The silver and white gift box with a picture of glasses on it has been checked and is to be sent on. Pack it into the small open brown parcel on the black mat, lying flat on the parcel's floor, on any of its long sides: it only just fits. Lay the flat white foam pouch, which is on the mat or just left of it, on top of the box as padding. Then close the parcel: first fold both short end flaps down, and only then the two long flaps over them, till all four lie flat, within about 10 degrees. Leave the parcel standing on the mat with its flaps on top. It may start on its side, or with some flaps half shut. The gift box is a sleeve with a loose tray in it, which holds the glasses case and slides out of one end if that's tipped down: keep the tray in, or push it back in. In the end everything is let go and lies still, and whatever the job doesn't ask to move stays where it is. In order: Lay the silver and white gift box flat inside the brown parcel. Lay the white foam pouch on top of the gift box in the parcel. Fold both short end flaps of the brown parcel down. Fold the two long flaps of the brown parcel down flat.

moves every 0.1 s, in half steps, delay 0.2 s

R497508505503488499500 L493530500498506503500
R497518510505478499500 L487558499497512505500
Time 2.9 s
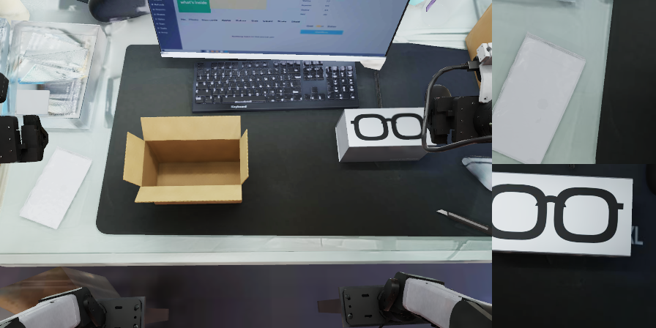C570 R587643322499588548600499505094 L409646314498590544600500505094

R492522514507470500500 L485574498496516507500
R495514518514466499500 L479570500501518510500
R491506520520460498500 L478562506507522511500
R489502519520460498500 L480558507510522510500
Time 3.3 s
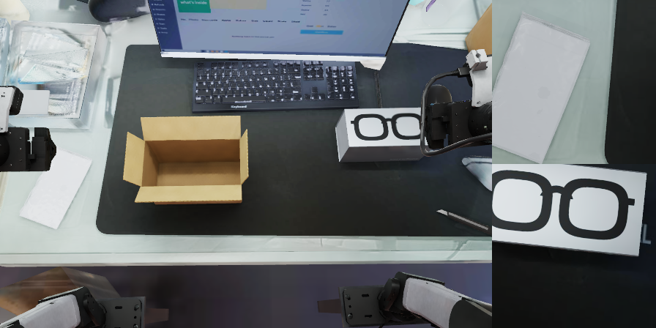C570 R587648322495589545599499513094 L408657313498593537600501501094

R487500518522458499500 L481562510510522510500
R487498518523458500500 L481564512510524510500
R487502518522460499500 L484560512508524509500
R486502517522458499500 L481562512508524509500
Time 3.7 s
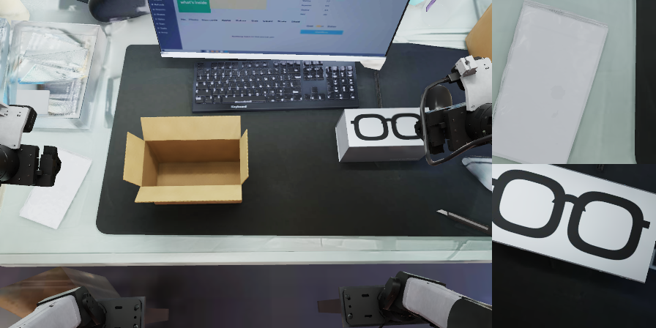C570 R586653325487587547596499530094 L404671312497593535599506492094

R485502519522458499500 L483564513508524509500
R487502518522460499500 L484564512508524507500
R487506518521458500500 L484566512508522507500
R488510521519456499500 L485570514508522507500
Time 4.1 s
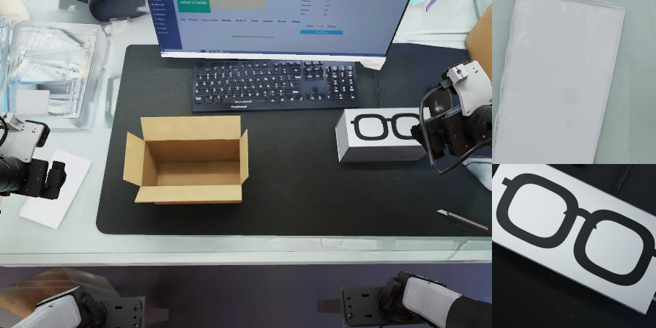C570 R585656327479585548589496546094 L401683311496594534598510482094

R488514521516458500500 L488574514506522506500
R487518523515458502500 L490578513504520505500
R486520520515458502500 L491580516504518505500
R487518518515460502500 L494576515505516503500
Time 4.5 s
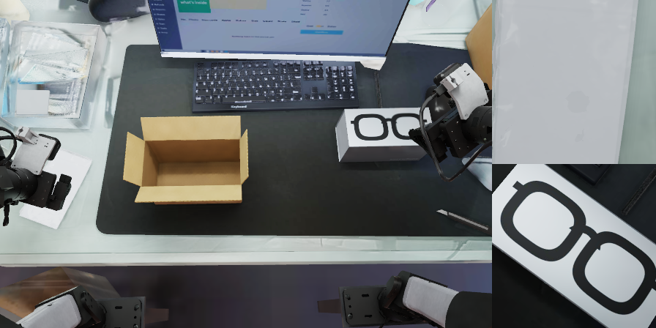C570 R585659329471582549579492561094 L399696311496594534595514473094

R487522518517454503500 L495550513506512501500
R486526520517450503500 L495520513508506502500
R485530519517446503500 L497502512509504501500
R483530518517444503500 L500500507
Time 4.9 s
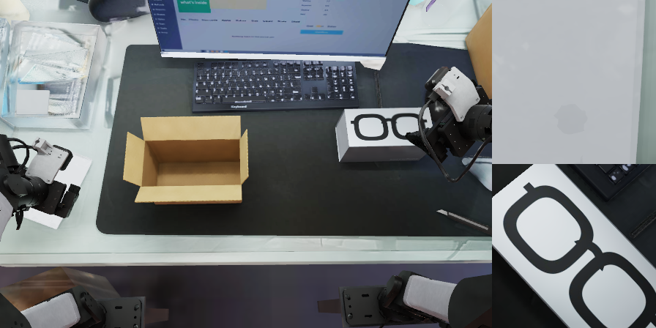C570 R584663331463580546566488574094 L398707311496594533593516467094

R483528513519442504500 L504504500
R484524512519442504500 L506504497
R484534512519444504500 L505506496
R481536512518448505500 L506506494
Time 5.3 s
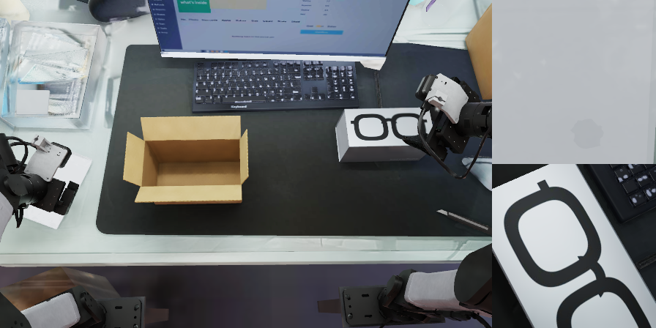C570 R583670334452579539545484588094 L397706313495593536592518466094

R482530511515456506500 L506506494
R484526507512464507500 L506506494
R486520504512472507500 L506506494
R486516501509476508500 L506506494
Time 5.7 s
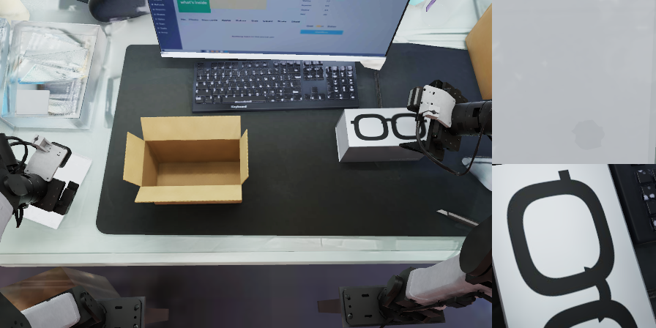C570 R583678337445577531523479595094 L397706313495593537592519466094

R486514501508480509500 L506504497
R485516498504484509500 L505502499
R486516497503486511500 L504500500
R486516497501488510500
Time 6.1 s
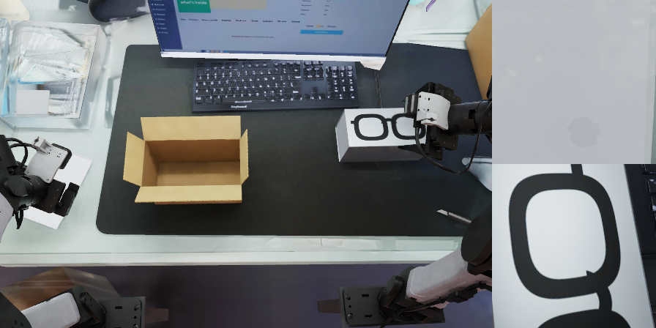C570 R582682338443577529513474596094 L397707312496593536592518466094

R485518494500488512500
R485516494498490511500
R483510493498492511500
R485504494498494511500
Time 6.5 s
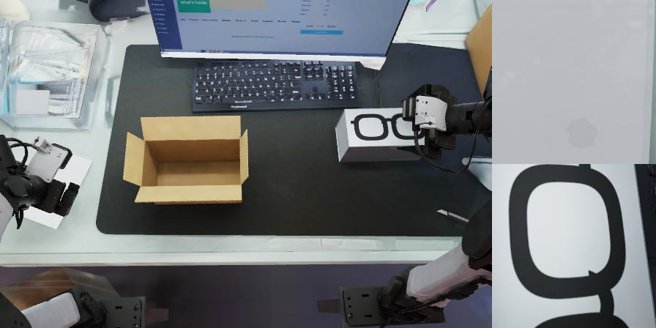C570 R582685338441576527507472596094 L398707313496593536592517466094

R486502492496496511500
R484502491496498511500
R484500491496498511500
R484500491496498511500
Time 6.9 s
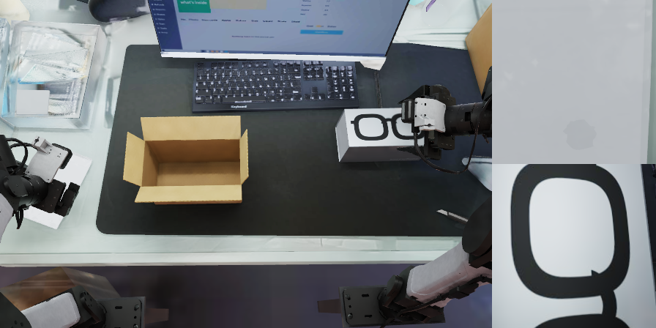C570 R583686338441576527505471595094 L398707313497593537592517466094

R484498491496498511500
R484498491496498511500
R484498491496498511500
R484498491496498511500
R484498491496498511500
R487500490494500510500
R490502490495500509500
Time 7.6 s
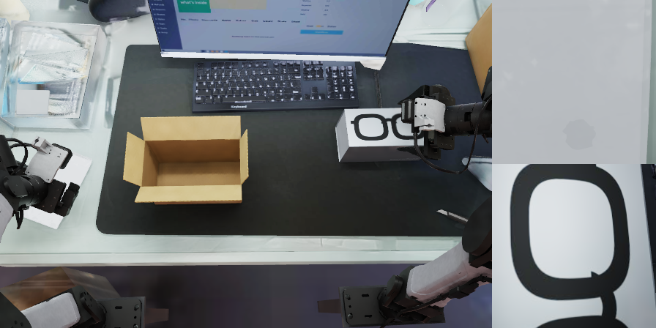C570 R582685339441576527505470595094 L398707313497593537592517466094

R493502489493500508500
R493502489494500506500
R494500490494500503500
R494500490494500503500
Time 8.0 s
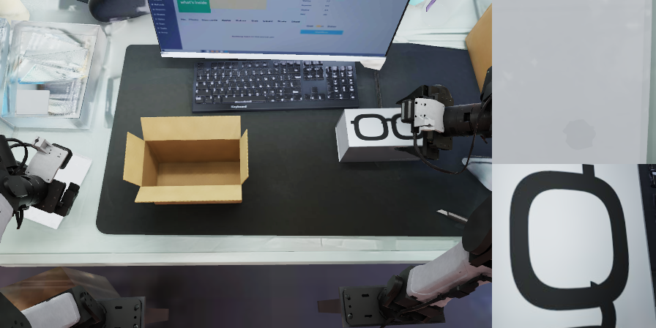C570 R581686339439574527505470595094 L398707313497593537592517466094

R494500490494500503500
R496500491494500503500
R496500491494500503500
R496500491494500503500
R494500490494500503500
R494498490494500503500
R496498491
R497498494
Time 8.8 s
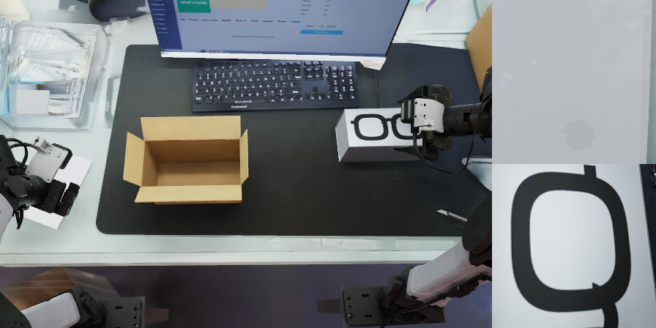C570 R581686338438574526506471595094 L398707313497593537592517466094

R497498494
R497498494
R497498494
R497498494
R498514496 L497520501
R498530499 L493538505498498499500
R498546499 L494542506
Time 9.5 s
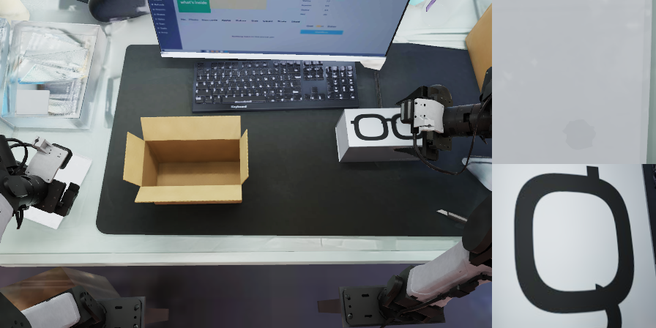C570 R581686338438574526506471596094 L398707312497593537592517466094

R501554505 L493534512
R503536511 L492522514
R504516514505500499500 L491520516505500503500
R504500521508500498500 L493524512
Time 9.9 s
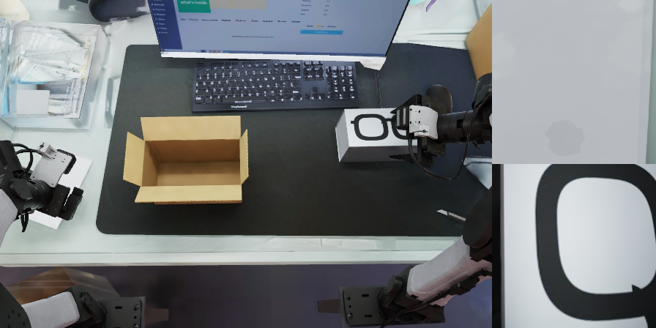C570 R580693336437574523506476597094 L398713311498594534593515466094

R502496524505498499500 L495526509
R502496529503498499500 L495518509
R501492535501496498500 L496518507
R499490530489494498500 L497520505
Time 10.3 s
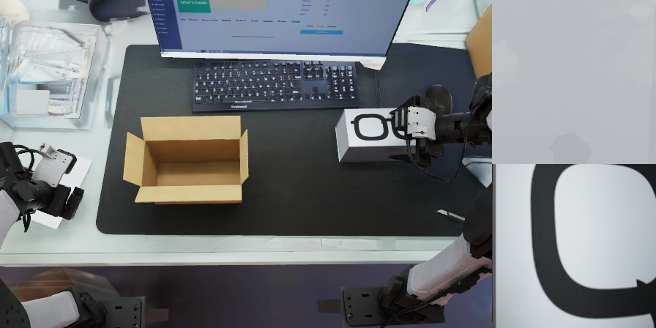C570 R581694338436574523506475597094 L397714312497593536593516466094

R495490520475492499500 L498520503
R496492507475494499500 L488518505
R498494499483496497500 L480518507
R498498496482494495500 L474516508
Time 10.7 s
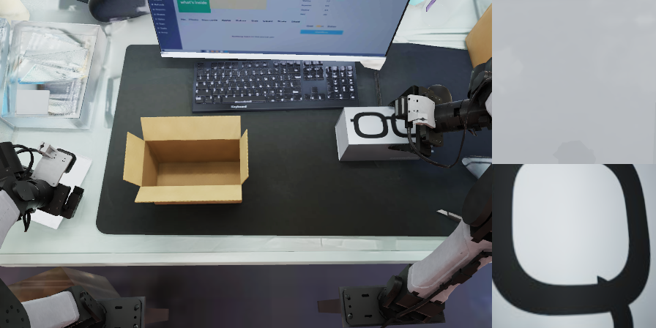C570 R581694343435574518504480598094 L397714313498593537593516467094

R497500498478492494500 L468516512
R497502501478492494500 L468514512496500507500
R495508497471492495500 L466516511492498498500
R495512493462490494500 L466520511488498489500
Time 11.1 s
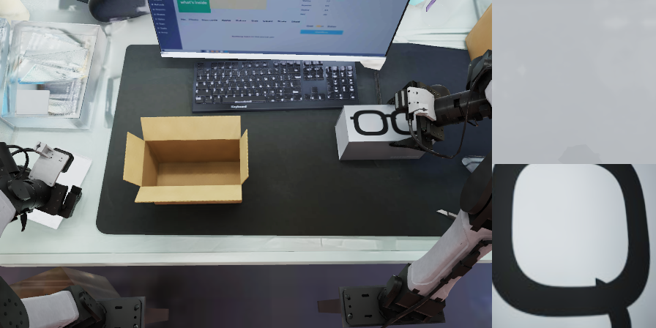C570 R581693344434574512503486599094 L397714314501592538593513466094

R495510488472492493500 L467522509485498482500
R497506482483492493500 L473524503482502478500
R497510477491494492500 L482520499486502488500
R497510477489494491500 L486516497490502494500
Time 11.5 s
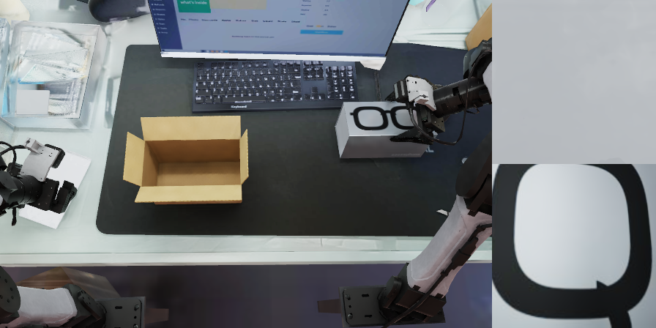C570 R581693346433574503501496600094 L393716316510593536594502467094

R497510477489494491500 L499516490490502497500
R497510477489494491500 L501516491490502497500
R497510477489494491500 L501516491489502498500
R497510477489494491500 L501516491489502498500
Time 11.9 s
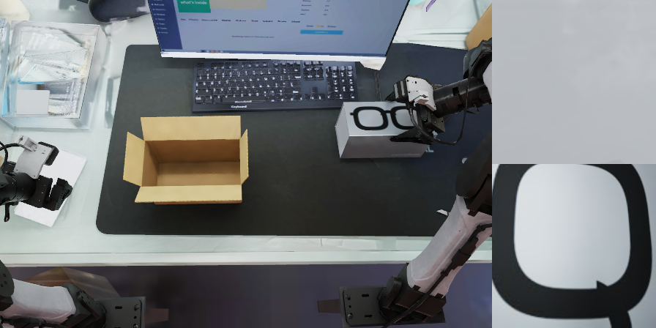C570 R581693346433574503501496600094 L391716317512593535594500467094

R497510477489494491500 L501516491489502498500
R497508477490494494500 L501516491489502498500
R497508477490494494500 L501516491489502498500
R497508477490496494500 L502516489490500497500
R496508479490496494500 L503516488492500498500
R500498488495498497500 L505516487492498498500
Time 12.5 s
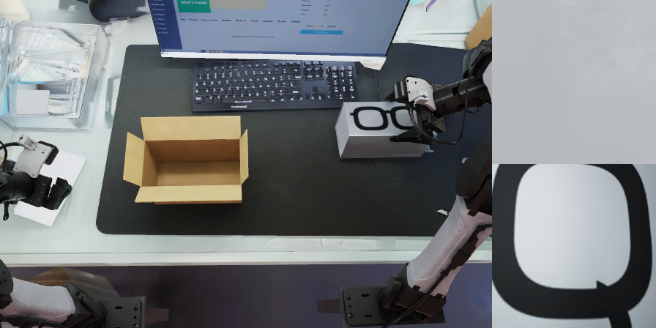C570 R580693345434575501499498600094 L391716317513593534594500466094

R501490498 L505516487492498498500
R503490499 L505514487492498498500
R502488501 L505516487492498498500
R502488501 L505516487492498498500
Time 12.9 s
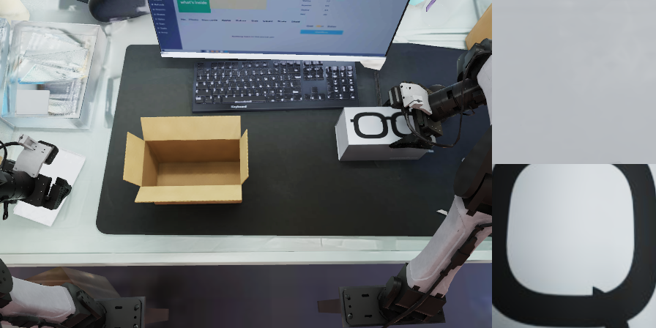C570 R580695343436577497497501600094 L391716317513593534594500466094

R502488501 L505516487492498498500
R501488503 L505516487492498498500
R501488503 L505516487492498498500
R501488503 L505516487492498498500
R501488503 L505516487492498498500
R501488503 L505516487492498498500
R501488503 L505516487492498498500
R501488503 L505516487492498498500
R501490503 L505516487492498498500
R501490505 L505516487492498498500
R501490505 L505514487492498498500
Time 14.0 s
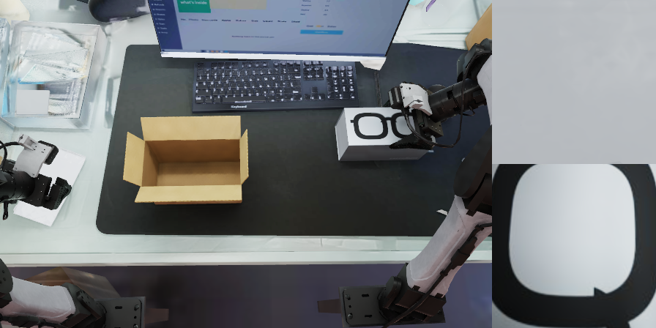C570 R580695342436577496497502600094 L391716317513593534594500466094

R501490505 L505516487492498498500
R501490505 L505516487492498498500
R501490505 L505516487492498498500
R501490505 L505516487492498498500
R501492503 L505516487492498498500
R501494503 L505516487492498498500
R501496503 L505516487492498498500
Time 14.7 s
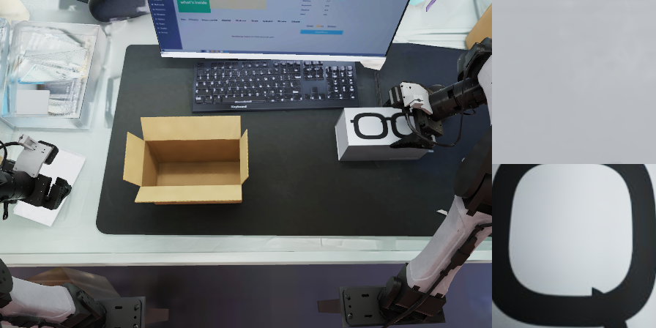C570 R580695343436577496497502600094 L391716317513593534594500465094

R498496503 L505516487492498498500
R498496503502502501460 L505516487492498498485
R498496503502502501460 L505516487492498498485
R500496504503502502460 L505512487492498498490
R500496504503502502460 L505512487492498498491
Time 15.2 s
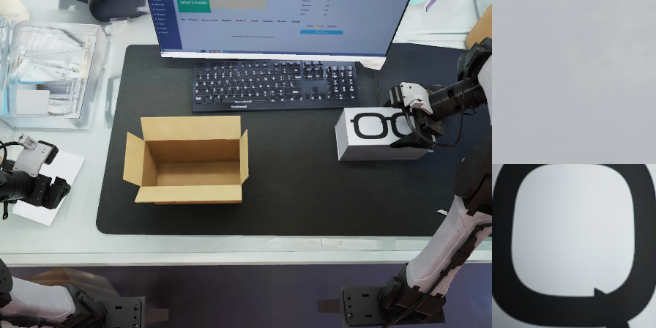C570 R580694342436577496497502600092 L390716317513593534594500465089

R500496504503502502460 L505512487492498498492
R500496504 L506512485492498498490
R500496504 L506512485492498498490
R498496503 L506512485492498498490
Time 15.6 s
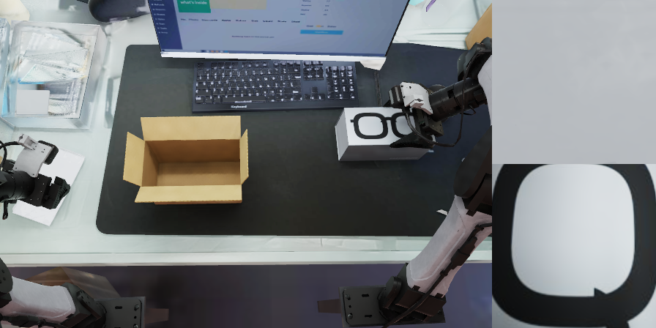C570 R580694342436577496497502600092 L390716317513593534594500465089

R495466504511500502490 L506478485492498498490
R491434504518500501490 L506446485492498498490
R475400499524502502490 L514416487492498498490
R457366494529502503490 L517390498500500500490
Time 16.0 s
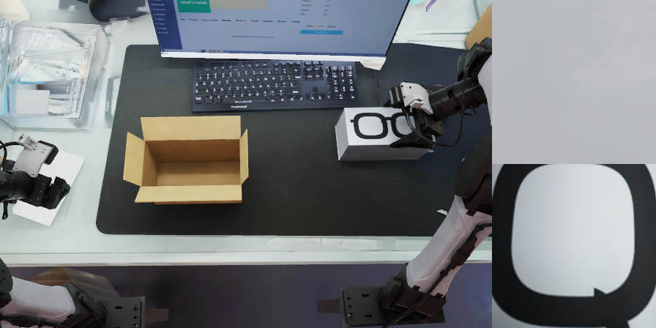C570 R580694342436577496497502600092 L391716316513594532594498465088

R442360488529502503490 L520396502506510501490
R431372484525502505490 L523418500507520500490
R429392483521502507490 L530440496504528498490
R450426487514504508490 L529454498505526496490
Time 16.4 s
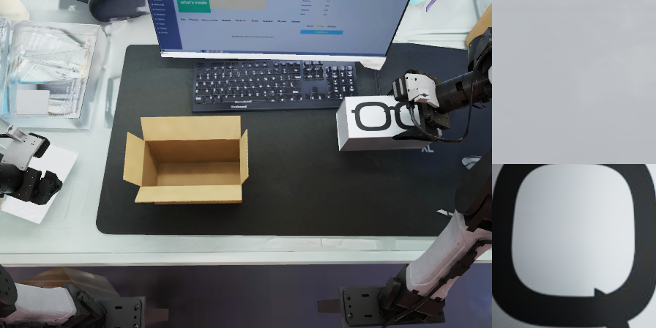C570 R577682342438578504496492600092 L391706316514594530594497465088

R451430488511506509490 L531450506509528496490
R448426486512506507490 L533448510510532494490
R437412485515504506490 L537442512513536494490
R447418488517504507490 L532450512512530495490
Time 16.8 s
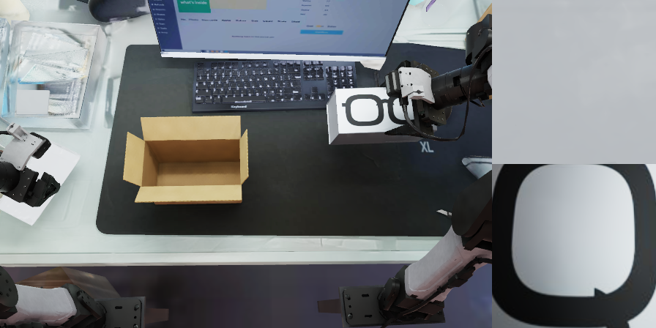C570 R569670339438578509496485599092 L393701314518595526589496454088

R449412489518504508490 L537454508511530493490
R450412490518506508490 L541454505509532492490
R440404488521504507490 L543446509509536492490
R448416491519504506490 L538452510509530492490
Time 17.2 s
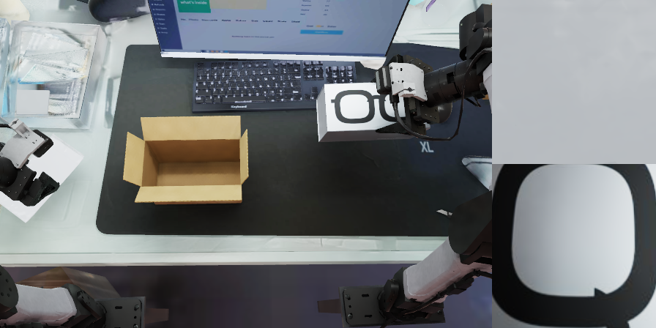C570 R561661337438577512496481598092 L395696315522594525581496442088

R446414490519504506490 L540456507509530492490
R444416489519504506490 L542458503508532491490
R435412488519504506490 L546452504508536491490
R449424492519504506490 L540458507508528493490
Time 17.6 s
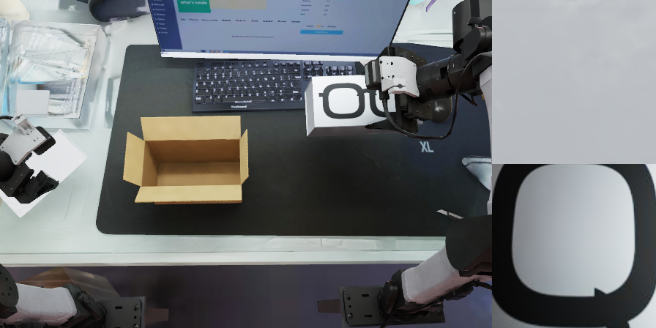C570 R554652335437576515495477597092 L398691315527594523572497431088

R446432490517506503490 L540458502508528493490
R439444490512508500490 L541458501509530492490
R422444487511506497490 L545450503511534493490
R440448496512506500490 L539458504509528492490
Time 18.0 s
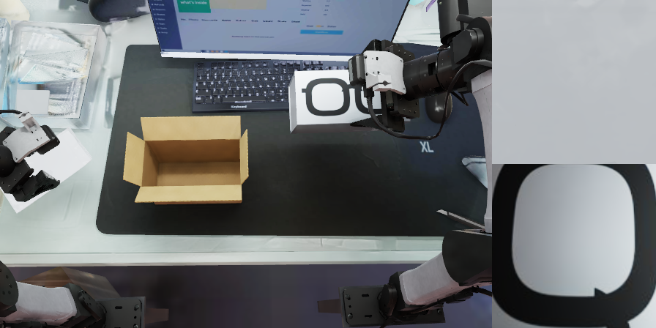C570 R544644332436575516495475597092 L401687316530593521562497422088

R444456500512510500490 L541460501509528492490
R439468502508510498490 L541458501510530494490
R424474500507510495490 L545454503513534494490
R434470506510508499490 L540458502512528495490
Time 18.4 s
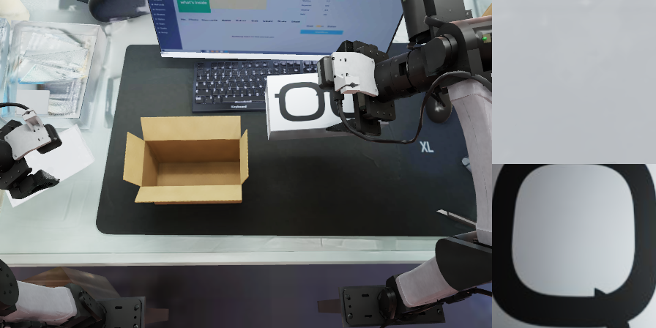C570 R533640327438577514493477597092 L404683316533592519551500414088

R434478515510512499490 L539458500512526495490
R430486522511512497490 L540458498512528495490
R415490520514512496490 L541450501516532496490
R426486524515510502490 L537454500515526495490
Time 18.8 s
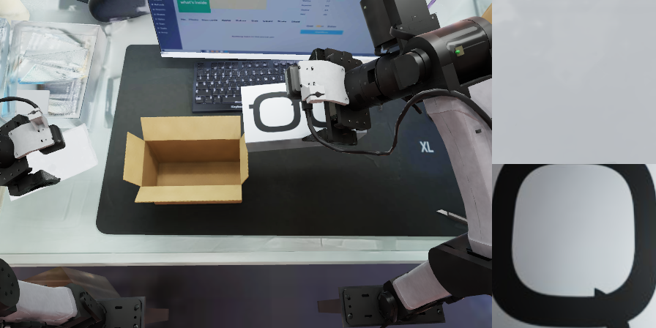C570 R523638322441580512491479597092 L407680317535592518538504408088

R427484532519512504490 L540452498512528495490
R419482537522512506490 L546448496512532495490
R409482538525512505490 L548446497510536494490
R397486531524510507490 L549446496514540496490
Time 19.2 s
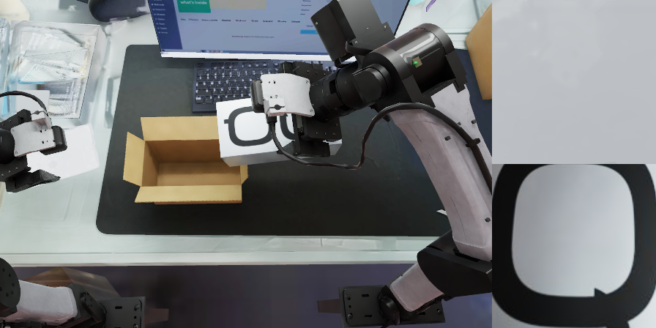C570 R514640317446584508489483598092 L409677317536592518528508404088

R396486533523512508490 L551446495517542498490
R395488534523512508490 L544458491515532497490
R391490534522512510490 L534466492510520494490
R415486539523512513490 L524472491508510493490
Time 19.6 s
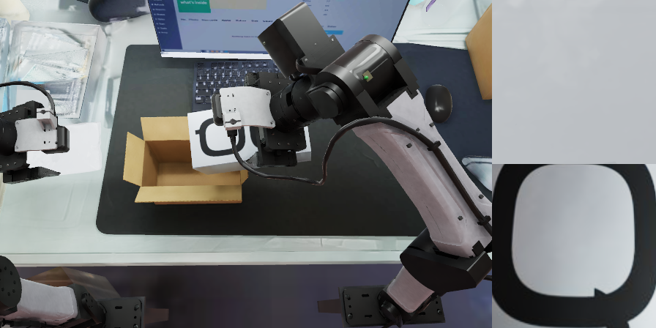C570 R501642314450586509487482598092 L414670318537592516507515401088

R423486539522512515490 L523472492507506492490
R425484538522512515490 L522472494507504492490
R419484537522510515490 L522474494506502494490
R426482536521508516490 L521474496506502494490
